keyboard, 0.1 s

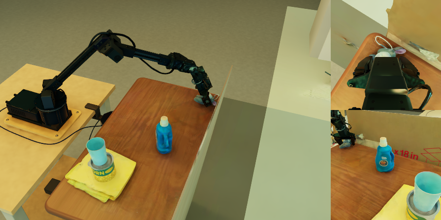R 146 710 854, 39 92 8, 19 0 -98, 51. Camera 730, 0 67 74, 100 0 0

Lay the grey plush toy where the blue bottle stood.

> r14
